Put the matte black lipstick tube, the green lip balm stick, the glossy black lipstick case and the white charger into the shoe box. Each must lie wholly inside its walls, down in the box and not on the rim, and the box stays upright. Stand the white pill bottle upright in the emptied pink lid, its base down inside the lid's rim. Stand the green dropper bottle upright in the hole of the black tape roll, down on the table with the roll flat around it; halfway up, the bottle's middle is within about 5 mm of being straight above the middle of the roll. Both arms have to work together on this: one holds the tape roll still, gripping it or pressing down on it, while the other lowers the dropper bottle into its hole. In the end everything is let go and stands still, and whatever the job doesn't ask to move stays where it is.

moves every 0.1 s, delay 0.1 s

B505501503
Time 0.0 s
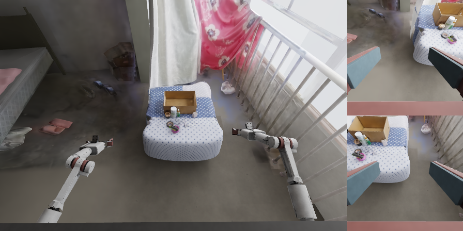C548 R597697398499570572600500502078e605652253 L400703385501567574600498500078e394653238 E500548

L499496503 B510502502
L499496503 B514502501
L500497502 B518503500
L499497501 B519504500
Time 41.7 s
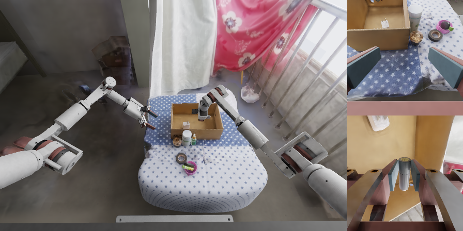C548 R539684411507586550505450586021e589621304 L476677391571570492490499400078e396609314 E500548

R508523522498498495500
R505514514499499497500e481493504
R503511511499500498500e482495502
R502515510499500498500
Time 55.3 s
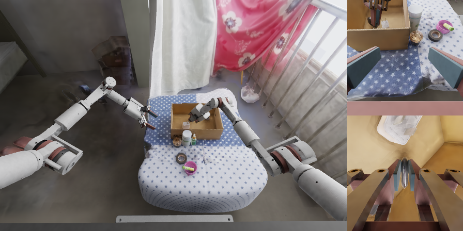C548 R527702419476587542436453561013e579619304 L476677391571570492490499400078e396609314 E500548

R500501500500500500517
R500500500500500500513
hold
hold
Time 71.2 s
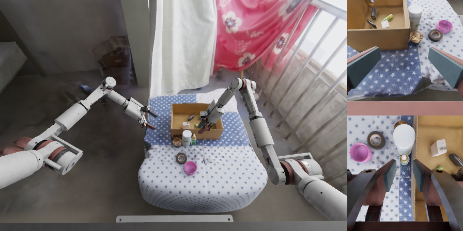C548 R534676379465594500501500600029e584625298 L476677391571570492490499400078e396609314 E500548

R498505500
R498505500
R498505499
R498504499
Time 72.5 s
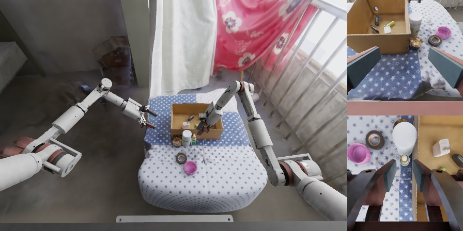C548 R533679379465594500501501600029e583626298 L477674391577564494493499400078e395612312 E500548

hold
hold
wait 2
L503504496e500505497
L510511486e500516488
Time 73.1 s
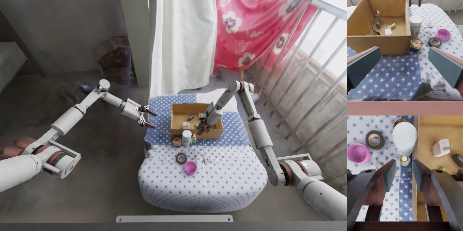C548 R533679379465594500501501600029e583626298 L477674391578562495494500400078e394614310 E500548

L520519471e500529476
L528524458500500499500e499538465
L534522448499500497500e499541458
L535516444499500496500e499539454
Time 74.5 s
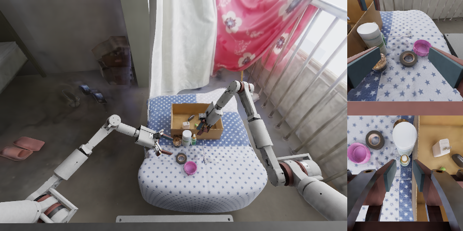C548 R533679379465594500501501600029e583626298 L499683357583555496496499400078e393639281 E500548

L502514495499499495500
L502511496499499496500
L502510497500499497500
L503510497500499496500
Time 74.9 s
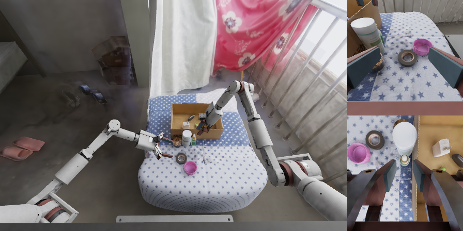C548 R533679379465594500501501600029e583626298 L499688356586551497497499400078e394640278 E500548

L502510497499499496500
L502509497499499497500
L502508497500499497500
L502508497
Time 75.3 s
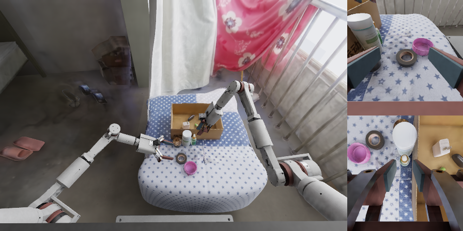C548 R533679379465594500501501600029e583626298 L500691354589546498498499400078e395642276 E500548

L502507498499500498500
L501506498500500498500
L501505499500499498500
L501503499
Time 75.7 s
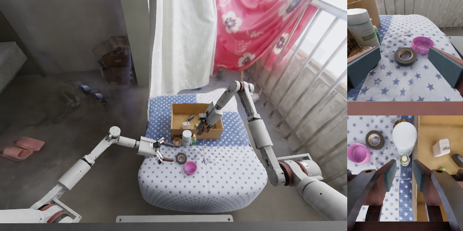C548 R533679379465594500501501600029e583626298 L501694354590543498499499400078e397642275 E500548

L502503499
L503503500
L503504500
L503504500
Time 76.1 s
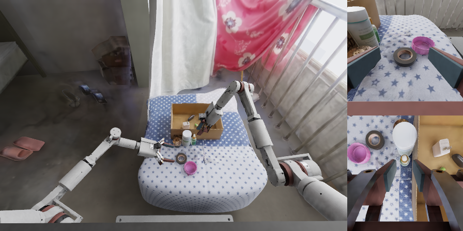C548 R533679379465594500501501600029e583626298 L502695353590543499499499400078e398643274 E500548

L503504499
L503504500
L503504500
L504504500
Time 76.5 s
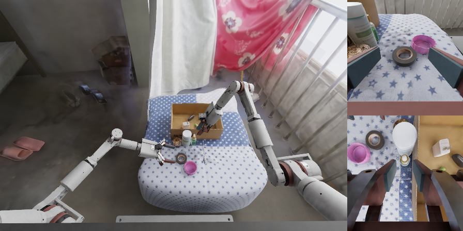C548 R533679379465594500501501600029e583626298 L503697353590543499499499400078e399643275 E500548

L504504500
L503503500
hold
hold
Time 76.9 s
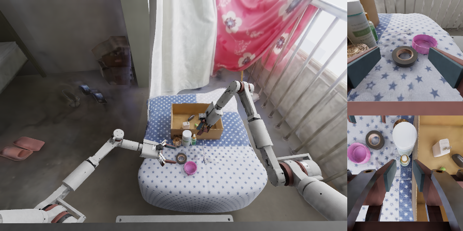C548 R533679379465594500501501600029e583626298 L504698353590543499499499400078e400642275 E500548

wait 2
R498506500 L501505500
R496512499 L503510501
R494513498 L504512500
R494513499 L504512500
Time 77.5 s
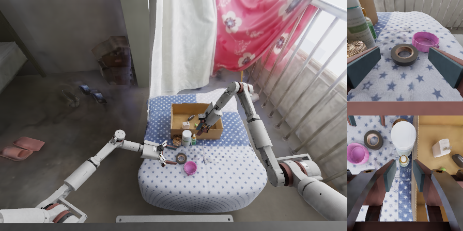C548 R532680379465594500501500600029e583626298 L505701353590543499499499400078e401642276 E500548

R500500500 L500500500 B500500500
R500500500 L500500500
R500498499 L501503500
R501496500 L500503499
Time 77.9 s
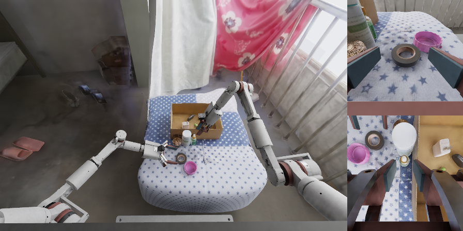C548 R532679379465594500501500600029e583626298 L506702353590543499499499400078e402642276 E500548

hold
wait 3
R500500497 L502503500
R500500494500500501500 L503506500
R500507496 L504506500
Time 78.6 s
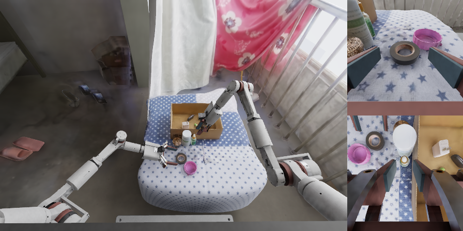C548 R532678378465594500501500600029e583626298 L506704353590543499499499400078e403642276 E500548

R501514499 L504505500
R501513500 L503503500
R501512500 L504502500
R502514500 L506502499
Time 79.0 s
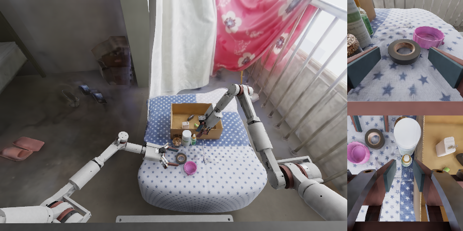C548 R532682378465594500501500600029e584627296 L507705353590543499499499400078e404642277 E500548

R501512500 L505502499
R499512500 L505501499
R498513500 L506501500
R498510499 L505501500
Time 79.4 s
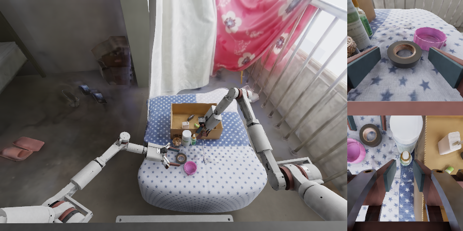C548 R532687378465594500501500600029e584628295 L509706353591542499500499400078e405642277 E500548

R495506500 L504500500
R491503502 L504500500
R489502501 L502500500
R489502501
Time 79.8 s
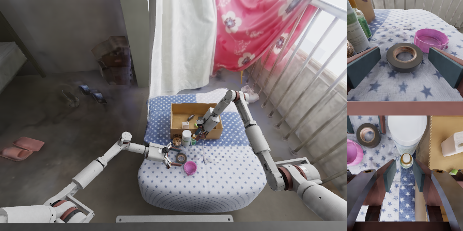C548 R530690378465593500501501600029e583628295 L511706353591542499499499400078e407641278 E500548

R494501501500500500495 L500501500500499500495
R498500500500500500495 L500501500500499500495
R499500500500500500490 L500501499500500500490
R499501500500500500490 L500501500500500500490
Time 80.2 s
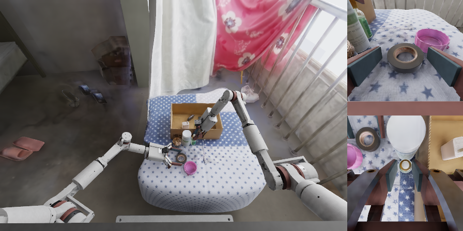C548 R528690378465594500501501600024e581628296 L511706353591542500500499400073e407641277 E500548

R500501500500500500491 L500500500500500500490
R500500500500500500495 L500500500500500500490
L500501500500500500490
L500501500500500500492
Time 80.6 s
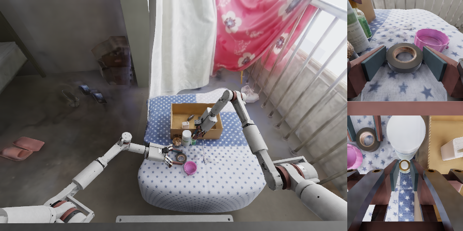C548 R527690378465593500501501600019e581627296 L511706353591542499500499400061e407641277 E500548

R500501500500500500506 L500500500500500500493
L500500500500500500495
L500500500500500500495
R500496500 L500501500500500500505
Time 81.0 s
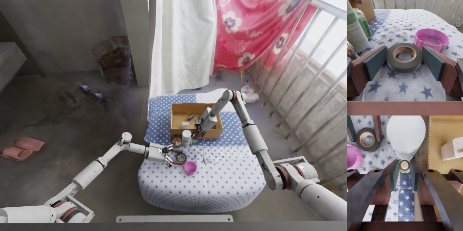C548 R527690378465593500501501600019e581627296 L511706353591542499500499400059e407641277 E500548

R500492500
R500491500
R500492500 Le495499502
R500494500 Le495499503
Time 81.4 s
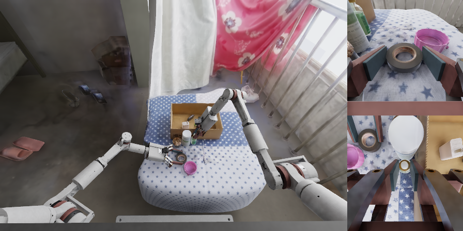C548 R528688378465594500501501600019e581627296 L512706353591542499500499400059e407641277 E500548

R500494501
R500494501
R500496500
R500497500
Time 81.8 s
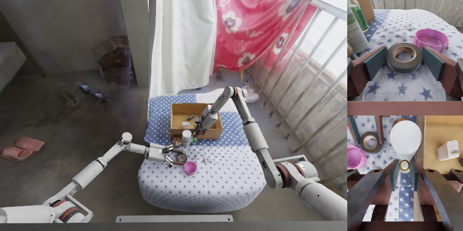C548 R528686378465594500501500600019e581627296 L512706353591542499500499400059e406641278 E500548

R500496500
R500495500
R500496501
R500496501
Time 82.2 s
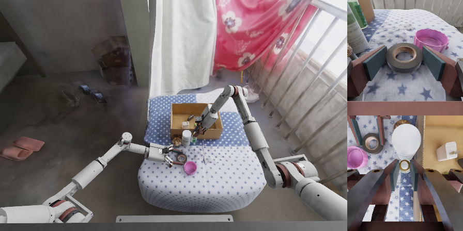C548 R528684378465594500501500600019e581627297 L512706353591542499500499400059e406641278 E500548

R500495500
R500495500
R500496500
R500496500
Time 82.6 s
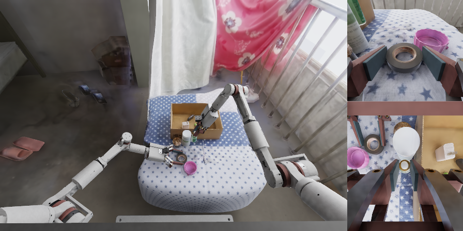C548 R528682378465594500501501600019e581626297 L512706353591542499500499400059e406641278 E500548

R500496501
R500498501
hold
hold
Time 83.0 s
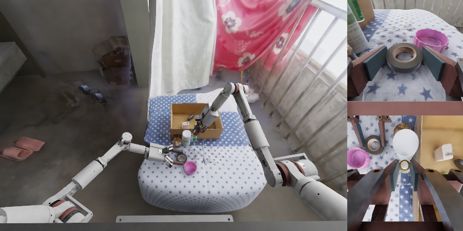C548 R528681378465594500501500600019e581626298 L512706353591542499500499400059e406641278 E500548

hold
R500488500
R500476500500501500500
R500463501501503500500
R500456500501503500500
R493457492501503500500
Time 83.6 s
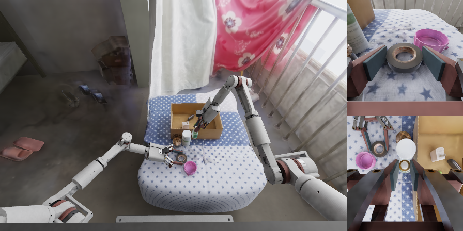C548 R528669378466594501504501600019e580624299 L512706353591542499500499400059e406641278 E500548

R487461483500504500500
R482477477500503500500
R479492474501502500500
R481498474500502500500
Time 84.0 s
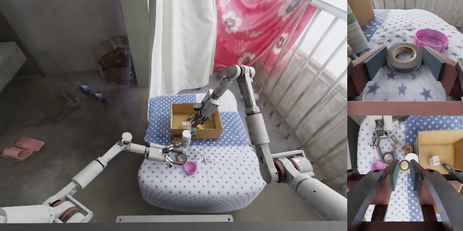C548 R522655371465594503509500600019e577624298 L512706353591542499500499400059e406641278 E500548

R481505475500502500500
R481513475500502500500
R483514477500502500500e499514483
R488521483500502500500e504514484
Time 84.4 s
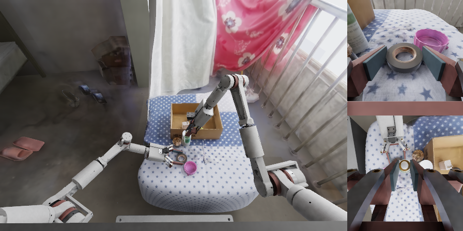C548 R514658360465594504512501599019e572630291 L512706353591542499500499400059e406641278 E500548

R492530487500502499500
R493530488500502499500
R496528491500502500500
R498526494
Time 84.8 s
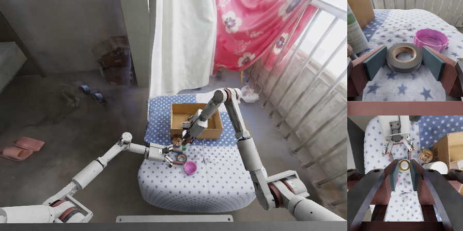C548 R511669355466594506516500599019e573635284 L512706353591542499500499400059e406641278 E500548

R498522495499501500500e508507492
R499518496e509505495
R501514498
R500511498500501500500
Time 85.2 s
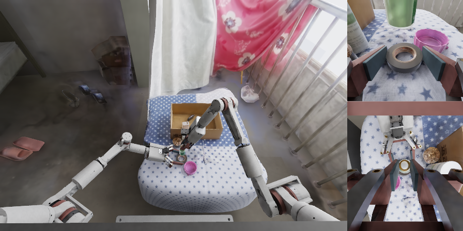C548 R510677354466594506517500599019e575638280 L512706353591542499500499400059e406641278 E500548

R500509499
R500508499
R500507500
R500506500
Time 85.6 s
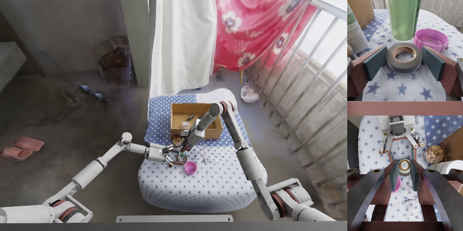C548 R509680353466594506518500598019e576639278 L512706353591542499500499400059e406641278 E500548

R500506499
R500506499e506501501
R500506500e507501502
R501504500
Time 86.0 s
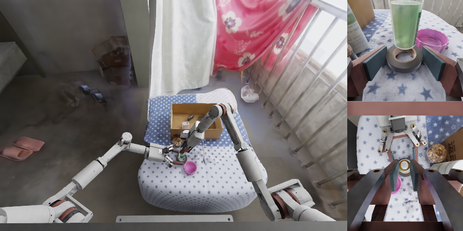C548 R509683353466594506518500598019e577639278 L512706353591542499500499400059e406641278 E500548

hold
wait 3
R500503500
R499504500
R499503499
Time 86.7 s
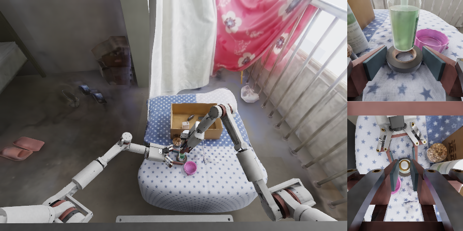C548 R509683353466594506518500598019e577639278 L512706353591542499500499400059e406641278 E500548

R500503499
R500505500
R500506500
R500505500
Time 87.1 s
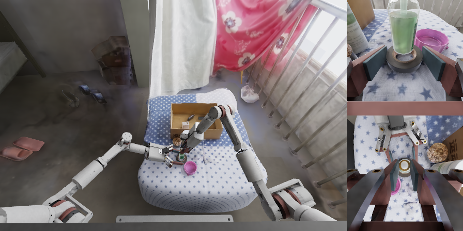C548 R509685353466594506518500598019e577640278 L512706353591542499500499400059e406641278 E500548

R500503500
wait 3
R500501499
R500502498
R500506498
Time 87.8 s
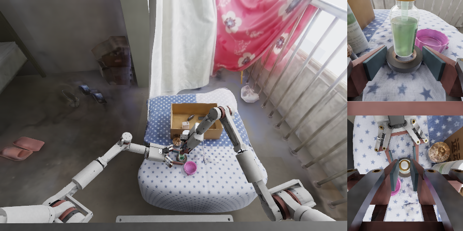C548 R509686353466594506518500598019e578640277 L512706353591542499500499400059e406641278 E500548

R500508499
R500507500
R500506500
R500506500
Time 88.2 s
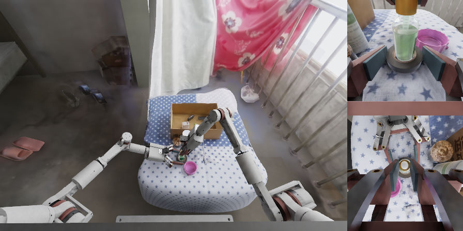C548 R509688353466594506518500598019e578640276 L512706353591542499500499400059e406641278 E500548

R500505500
R501505500
R500505500
R500503499
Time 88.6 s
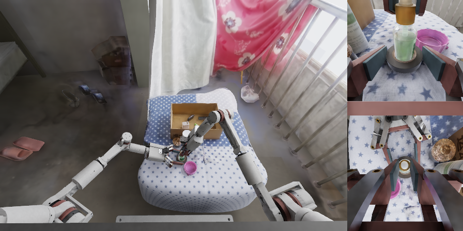C548 R509690353466594506518500598019e578641276 L512706353591542499500499400059e406641278 E500548

hold
hold
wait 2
R500501500500500500516 L500500500500500500520
R500501500500500500516 L500500500500500500520
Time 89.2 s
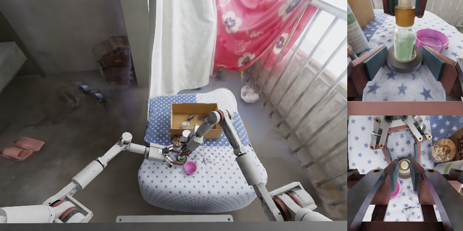C548 R509690353465594506518500598020e578641275 L512706353591542499500499400061e406641278 E500548

R500500500500500500512 L500500500500500500515
hold
hold
hold
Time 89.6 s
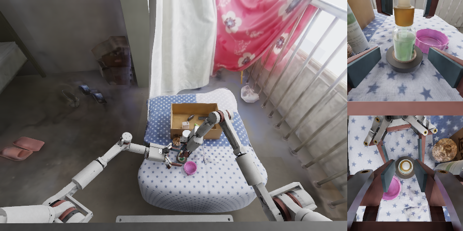C548 R509691353466594506518500598033e578641275 L512706353591542499500499400077e405641278 E500548

hold
R502495500 L498498500
R504489500 L495497499
R504487501 L494496500
R504487501 L494497499
R504489501 L495497499
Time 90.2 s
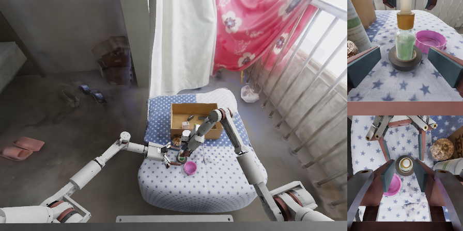C548 R510687352466594506518500598033e579641276 L510704353591542500500499400077e404642277 E500548

R504491503501504501500 L492495499
R504492504502508501500 L490492500
R503495503502507501500 L492494500
R501497502502509502500 L492494501500498502500
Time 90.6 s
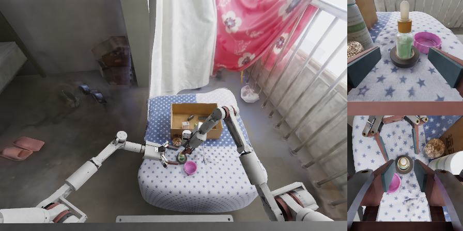C548 R512683353466593510524499597033e579641275 L507701353591542500500499400077e400642276 E500548

R500498502502512502500 L490493501499496504500
R500499502502511502500 L490494500500497503500
R500498502503510503500 L490494499500498503500
R501498503503511503500 L489493500499497504500
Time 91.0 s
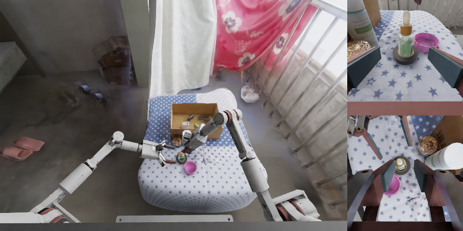C548 R512682355465592519539496592033e578643270 L503698353589546503504498400077e396643272 E500548

R501499502502511502500 L490493500499497504500
R501500502502511502500 L489493499499496504500
R501499503503511502500e502505489 L488492500500496504500
R501500503502511502500e503504490 L488493499500496504500
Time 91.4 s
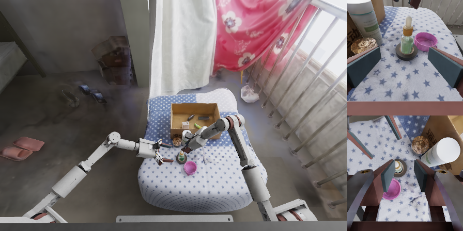C548 R513681357466590528555495583033e577645264 L498695353585552507510497401077e392644269 E500548

R501500502501506501500 L493496499499498503500
R501500501502506501500 L493496499499498503500
R501499503503510502500 L490494500499496504500
R501499503502511503500 L488491501500496504500
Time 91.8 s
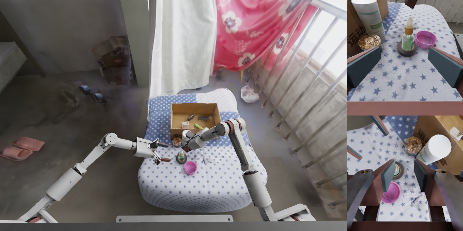C548 R514681358468588535565493575033e577647261 L494693353582556510515496401077e389645267 E500548

R500500502501506502500 L493495499500498503500
R500500502501506501500 L493496500500497503500
R501499503502510502500 L490494500499496504500
R500499503503511502500e500503490 L488492500499496504500
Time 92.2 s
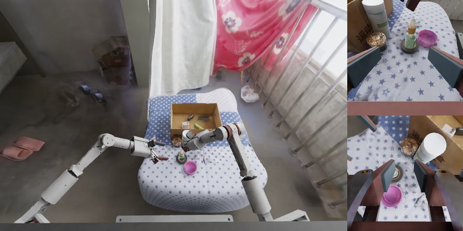C548 R514680359471586541574493567033e576647257 L490690354578560514520496402077e387645265 E500548

R500500501502507501500e504502496 L493495500500498503500
R500500501502506501500 L493495500499498503500
R501499503502510502500 L490494500499496504500
R501500502502511502500 L489492501500496504500
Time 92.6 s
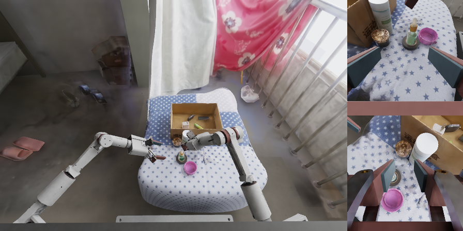C548 R515680361475584548583493555033e575648253 L486687354574565517525496403077e385645264 E500548

R499499501501506502500e501501497 L493495499499498502500
R500500501501506502500e503501499 L493495500499497503500
R502499505503510501500 L489494501499496504500
R501499504503511502500 L489492501500496504500
